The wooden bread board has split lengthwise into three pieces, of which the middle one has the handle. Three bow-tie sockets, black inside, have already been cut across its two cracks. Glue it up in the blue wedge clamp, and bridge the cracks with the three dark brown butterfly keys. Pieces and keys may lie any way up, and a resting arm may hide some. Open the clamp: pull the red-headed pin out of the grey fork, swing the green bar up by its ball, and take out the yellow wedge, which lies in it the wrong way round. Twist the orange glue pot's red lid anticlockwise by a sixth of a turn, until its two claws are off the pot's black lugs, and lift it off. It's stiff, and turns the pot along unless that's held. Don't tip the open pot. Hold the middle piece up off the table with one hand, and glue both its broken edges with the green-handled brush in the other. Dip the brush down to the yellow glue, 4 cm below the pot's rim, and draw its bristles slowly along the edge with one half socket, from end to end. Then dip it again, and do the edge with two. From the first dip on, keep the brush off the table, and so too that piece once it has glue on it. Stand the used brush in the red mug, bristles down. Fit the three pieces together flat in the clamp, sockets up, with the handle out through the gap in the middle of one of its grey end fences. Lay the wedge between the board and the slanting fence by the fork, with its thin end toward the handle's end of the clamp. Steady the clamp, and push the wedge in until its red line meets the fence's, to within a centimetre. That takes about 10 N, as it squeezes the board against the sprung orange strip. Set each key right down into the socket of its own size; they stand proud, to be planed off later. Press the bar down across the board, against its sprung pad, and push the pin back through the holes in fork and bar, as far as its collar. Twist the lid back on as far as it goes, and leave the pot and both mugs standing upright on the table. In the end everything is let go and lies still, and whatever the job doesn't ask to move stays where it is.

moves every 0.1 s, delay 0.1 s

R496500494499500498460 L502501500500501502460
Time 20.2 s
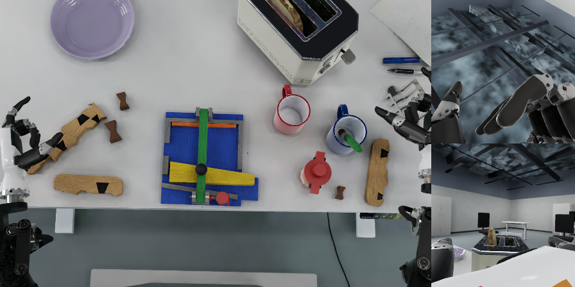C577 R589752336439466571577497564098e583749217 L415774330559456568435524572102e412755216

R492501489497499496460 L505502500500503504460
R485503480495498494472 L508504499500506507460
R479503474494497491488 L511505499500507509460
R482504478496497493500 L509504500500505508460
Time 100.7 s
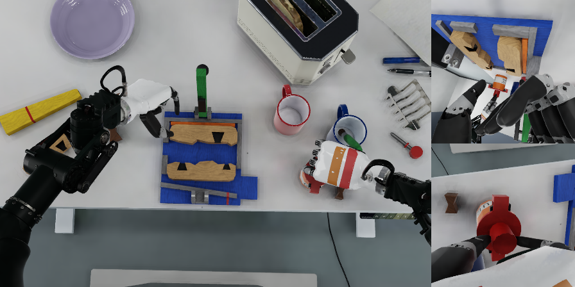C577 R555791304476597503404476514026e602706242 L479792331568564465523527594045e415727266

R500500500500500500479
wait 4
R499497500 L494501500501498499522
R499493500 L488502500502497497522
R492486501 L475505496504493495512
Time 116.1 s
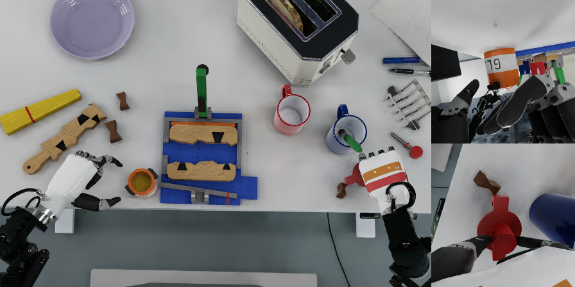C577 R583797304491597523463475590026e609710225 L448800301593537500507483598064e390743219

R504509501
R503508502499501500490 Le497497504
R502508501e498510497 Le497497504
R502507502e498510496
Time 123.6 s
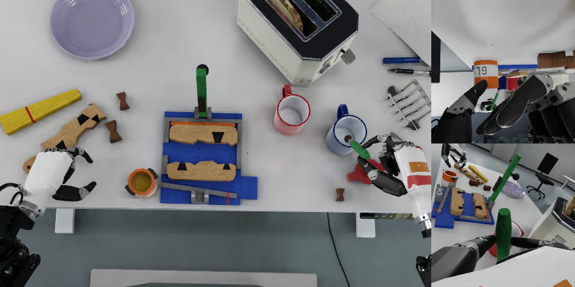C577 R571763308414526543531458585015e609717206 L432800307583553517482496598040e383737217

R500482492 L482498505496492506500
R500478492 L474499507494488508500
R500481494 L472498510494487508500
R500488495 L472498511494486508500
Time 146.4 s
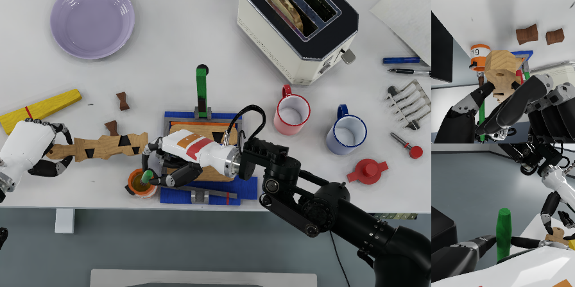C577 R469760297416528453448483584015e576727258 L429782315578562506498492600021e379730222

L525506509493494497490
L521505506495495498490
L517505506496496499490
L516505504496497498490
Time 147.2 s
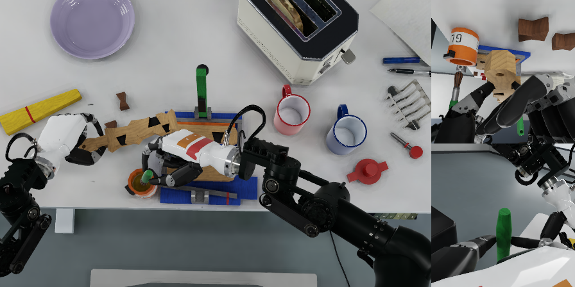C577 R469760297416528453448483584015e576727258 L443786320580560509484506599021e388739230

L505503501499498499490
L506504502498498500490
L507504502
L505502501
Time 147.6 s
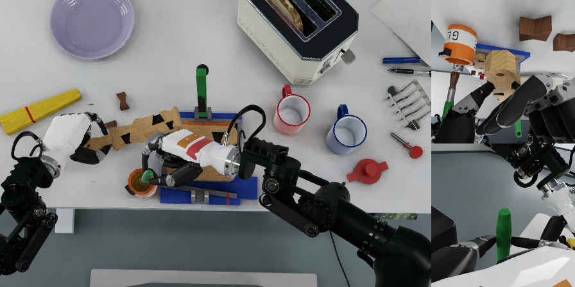C577 R469760297416528453448483584015e576727258 L445787321580559509482508598021e390740231

L502501500
hold
hold
hold
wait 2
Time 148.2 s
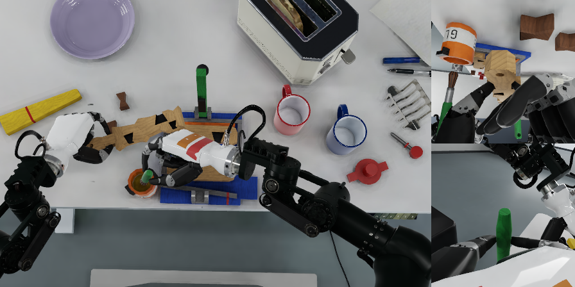C577 R469760297416528453448483584015e576727258 L446788321580559509482509598021e390740232

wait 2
R500503501
R499507501
R497515501500500501490
R496521500
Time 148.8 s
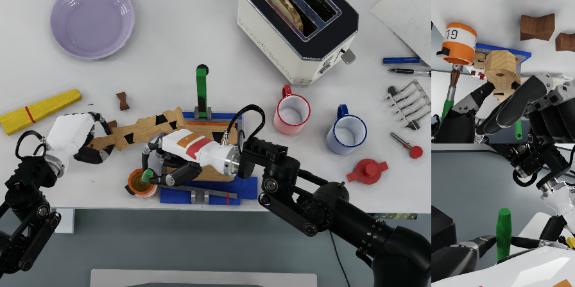C577 R469762298416528454448482584015e575728258 L446788321580560509482509598021e390740232

R498514499
R498511500
R497513501
R497514500
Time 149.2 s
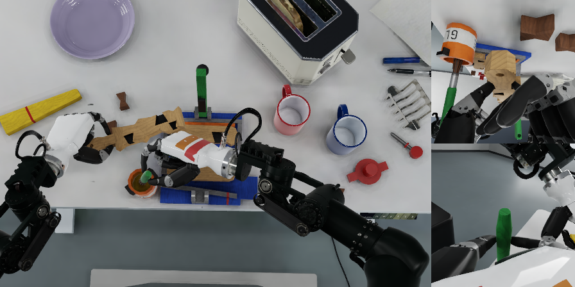C577 R468768298416528454448482584015e573730258 L446788321580560509482509598021e390740232

R498510499
R499509500
R499508500
R499508500
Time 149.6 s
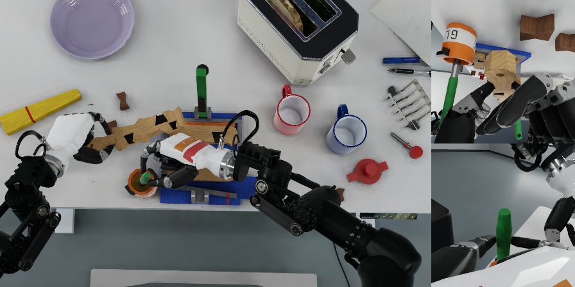C577 R467772298416528454448482584015e570732257 L446788321580560509482509598021e390740232

R498507499
R499505499
R499503499
R500504500
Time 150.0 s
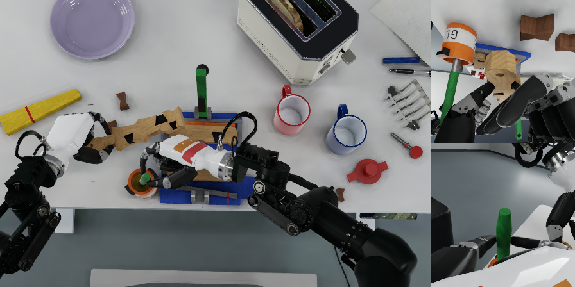C577 R466775298416527454448482584015e569733257 L446788321580560509482509598021e390740232

R500504500
R501503499
R501503499
R501503499
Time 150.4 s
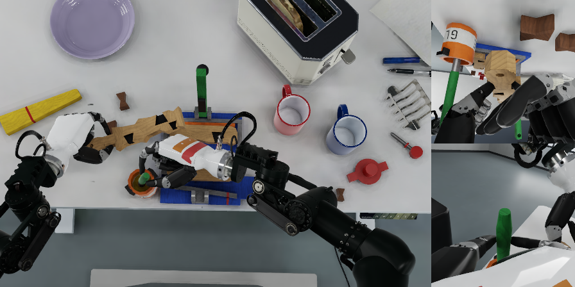C577 R466775298416527454448482584015e569733257 L446788321580560509482509598021e390740232

R501503499
R502503499
R501503499
R501503500
R501503500
R502499500
R503495500
R504485500
R504476499
R504469499501500502490
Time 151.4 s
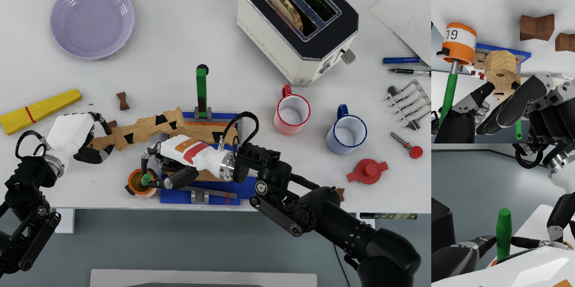C577 R467772298416528454448483584015e571732257 L446788321580560509482509598021e390740232

R504468499502500502490
R501474499505502504490
R498481498507504505490
R496492496509506506490
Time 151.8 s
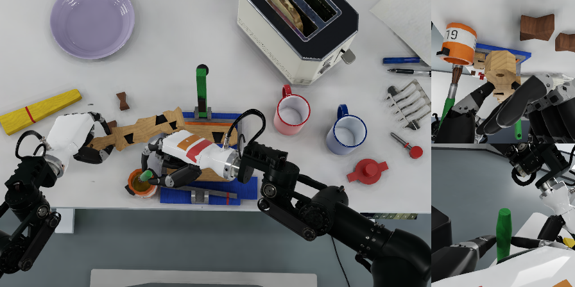C577 R469762297414528457451477584015e576730256 L446788321580560509482509598021e390740232

R493497496512507508490
R492502493512507509490
R490503492512507509490
R490504493511507508490
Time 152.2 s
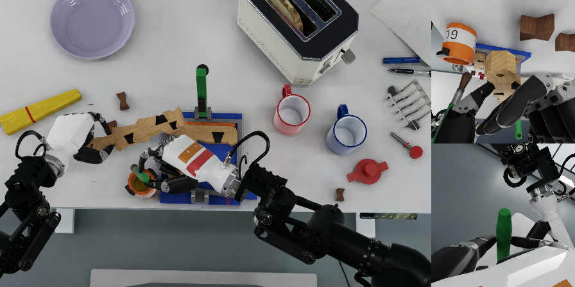C577 R466762296408526472463457583015e576736251 L446788321580560509482509598021e390740232

R492502494509506508490
R494502496507505506490
R494502497507505506490
R493502497508505506490
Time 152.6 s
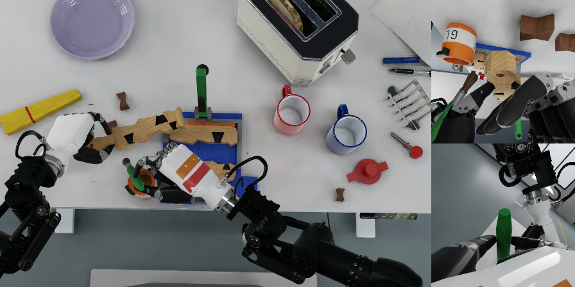C577 R464764295403521484475443578015e573742246 L446788321580560509482509598021e390740232

R495502497505503504490
R497500498503502503490e493512487
R497499499504502503490e492513485
R498499500502502503490
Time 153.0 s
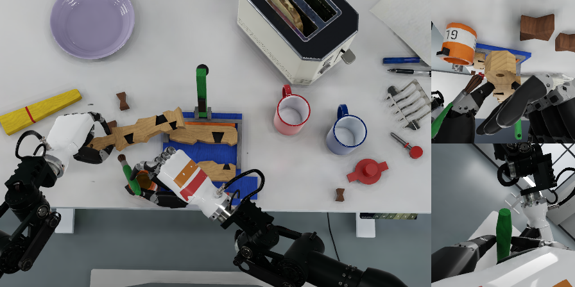C577 R462765294402517490481436574015e570747242 L446788321580560509482509598021e390740232

R500498501
R500497501
R500497501
R500496501
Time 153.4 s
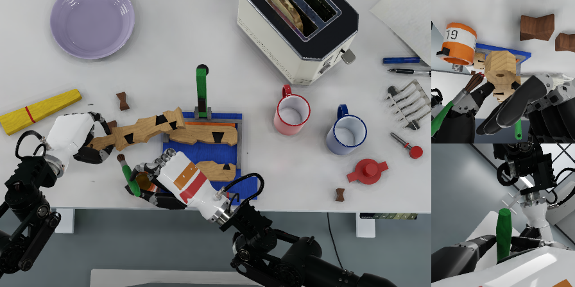C577 R462765294402516491483435574015e568749240 L446788321580560509482509598021e390740232

R500496501
R499497500
R499498500
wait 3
R500499503498500500490
R500498506496501501490
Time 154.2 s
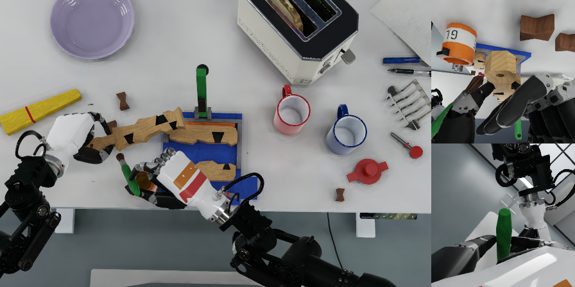C577 R461765294402515491483435574015e568749240 L446788321580560509482509598021e390740232

R500499507497501501490
R500500507497501501490
R500501507e496504496
R500501504e497504495
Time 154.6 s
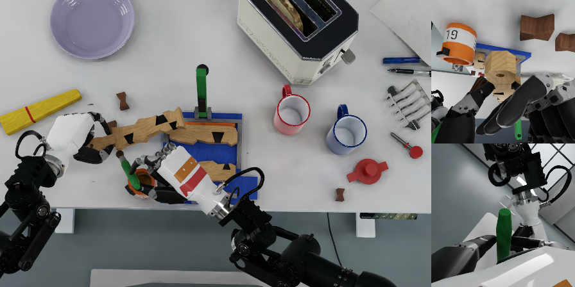C577 R461764297401513492485438577015e567749240 L446788321580560509482509598021e390740232

R500502503
R500503504
R500502503
R500502501
